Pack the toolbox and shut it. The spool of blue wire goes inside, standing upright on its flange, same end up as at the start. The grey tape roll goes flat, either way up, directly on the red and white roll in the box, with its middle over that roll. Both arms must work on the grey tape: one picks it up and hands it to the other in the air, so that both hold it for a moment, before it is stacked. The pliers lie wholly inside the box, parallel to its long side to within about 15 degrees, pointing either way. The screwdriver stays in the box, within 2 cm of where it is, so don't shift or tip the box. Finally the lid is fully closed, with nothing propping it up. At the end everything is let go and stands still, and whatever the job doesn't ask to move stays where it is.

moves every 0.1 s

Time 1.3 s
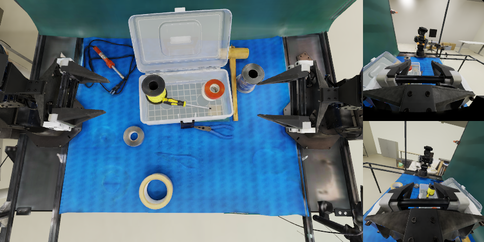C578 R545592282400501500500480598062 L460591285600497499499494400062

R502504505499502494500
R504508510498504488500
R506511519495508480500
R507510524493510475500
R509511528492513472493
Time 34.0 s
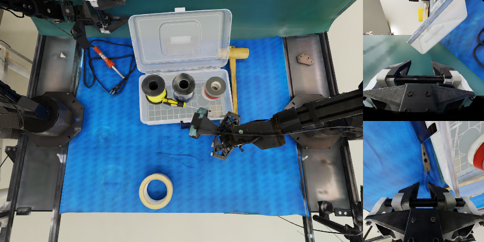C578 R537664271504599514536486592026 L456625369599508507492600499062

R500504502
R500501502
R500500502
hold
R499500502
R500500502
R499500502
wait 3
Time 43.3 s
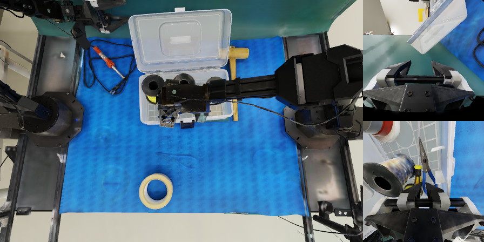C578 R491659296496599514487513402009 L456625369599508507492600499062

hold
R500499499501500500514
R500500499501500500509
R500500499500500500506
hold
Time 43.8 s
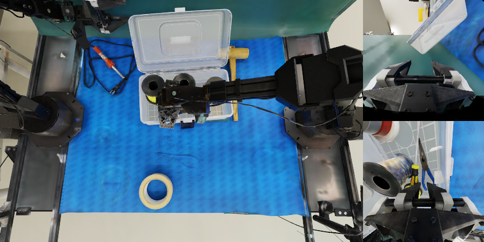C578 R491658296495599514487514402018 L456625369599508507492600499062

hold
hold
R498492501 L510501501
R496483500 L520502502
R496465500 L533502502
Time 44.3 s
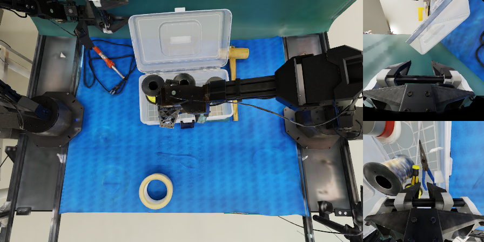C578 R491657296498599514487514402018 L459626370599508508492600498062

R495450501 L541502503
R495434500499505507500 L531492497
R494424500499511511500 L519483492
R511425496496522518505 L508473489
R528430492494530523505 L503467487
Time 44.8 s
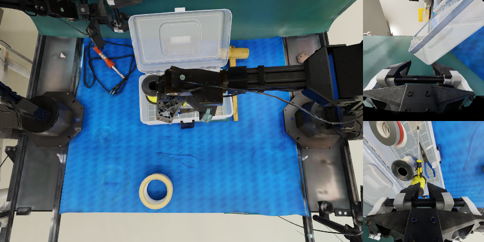C578 R494633295489599513467509406020 L469621368599509508491600498062

R547441486491532524511 L502465483
R558454481489531523509 L504463478
R563462477487529522512 L506461470
R563465476485527521508 L507460465
R564467477483526520513 L508461456
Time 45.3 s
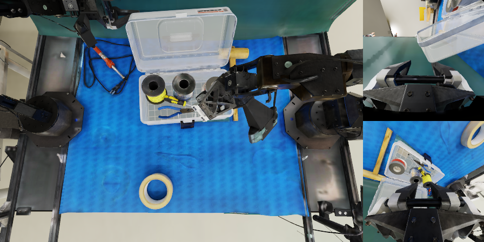C578 R517615288464593509430479431036 L468608360599509509492600498062

R564469478482525519509 L509463450
R564470478479523518513 L511469442500503501500
R563471477478521517509 L511474437499504502500
R559474479477518514511 L511483434499505503500
R555477479477515512507 L511490432499505504500
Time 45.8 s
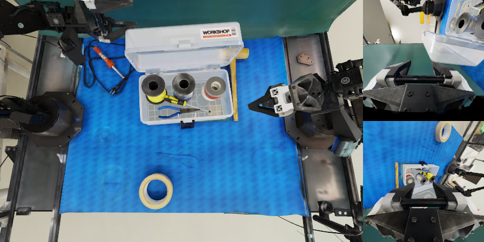C578 R549598279439579498424440476057 L471594336599511508490599499062

R540484484482511508506 L511500433499504504500
R527490487487506504500 L511506433499504504500
R512498492493502501500 L510516436497503504500
R502502496496501499500 L509522439497503504500
R497504497498501498500 L507528446498502504500
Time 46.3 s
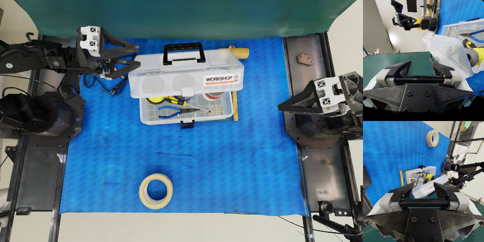C578 R559593276432573492428432491061 L475597308599515503485599500062

R496505498 L506532452497502505500
R496504498 L505533461496501505500
R496504497 L504534468495500504500
R496503498 L504531476495500504500
R497502498 L503529481496500504500
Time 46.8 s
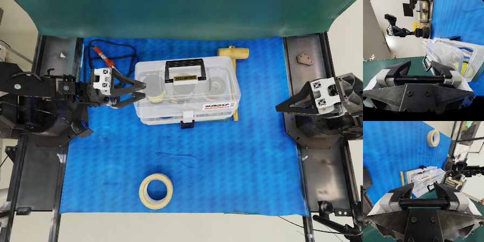C578 R559594276433574492426433492061 L477609292598519501481598499062

R498500499 L503525485497500503500
L503524487498500502500
L502520489
L502518490499501502500
L501517492
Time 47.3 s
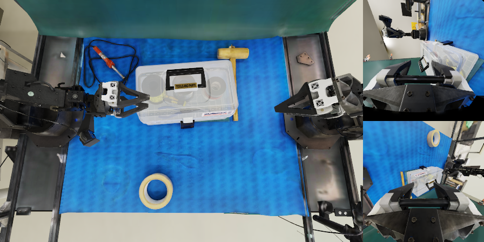C578 R558595276434574491426433492061 L478617288598521501479598496062

L501516492
L501511494
L500510495
L499511496501501504500
L500510495501501504500
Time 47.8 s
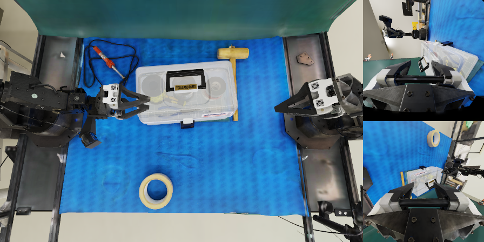C578 R558594276434574491426433492061 L478618287598519501481598496062

L500509496501501503500
L500509496500502503500
L500508496500502503500
L500509496500501503500
L500508496500501503500
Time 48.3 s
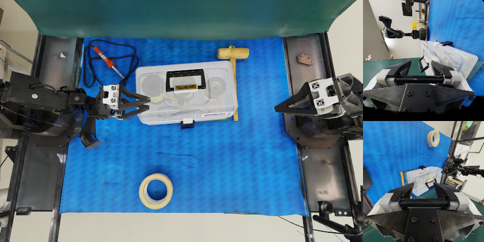C578 R558594276433574491426433492061 L478618287598519501481598497061

L500508497500501503500
L500508497500501503500
L500508497500501503500
L500508497500501503500
L500509497500501503500
L500509497500501503500
L500501496500502503500
L499493497500501503500
L492477497500501499500
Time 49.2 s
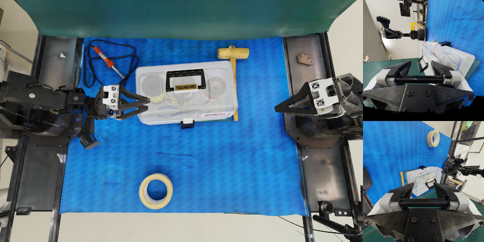C578 R558594276433574491426433492061 L477618287597523500477597497061

L487460497500501494500
L479453497500501489500
L474455497501502487500
L478467498501502489500
L484479499501501493500
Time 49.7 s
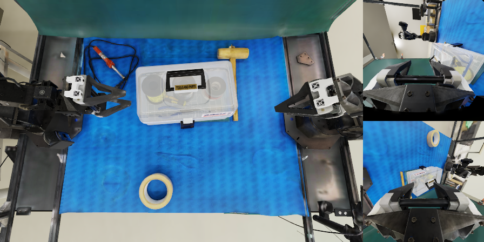C578 R558594276433574491426433492061 L468600285600507498492600497062

L493490500500500496500
L498496501
hold
hold
hold
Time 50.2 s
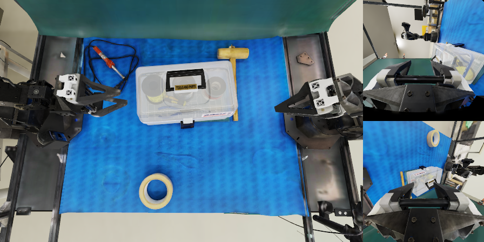C578 R558594276433574491426433492061 L466599285600505498495600497062

hold
hold
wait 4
L500498500
hold
hold
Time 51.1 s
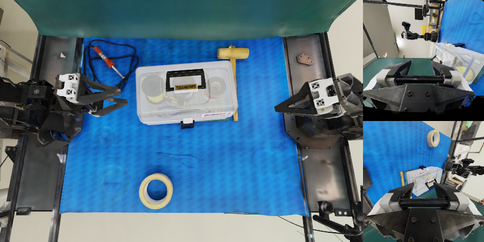C578 R558594276433574492426433492061 L466599285600505498495600496062

hold
hold
hold
hold
hold
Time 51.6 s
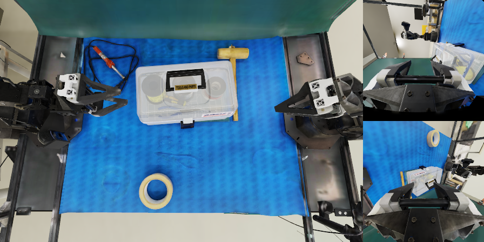C578 R558594276433574492426433492061 L466599285600505498494600497062

done
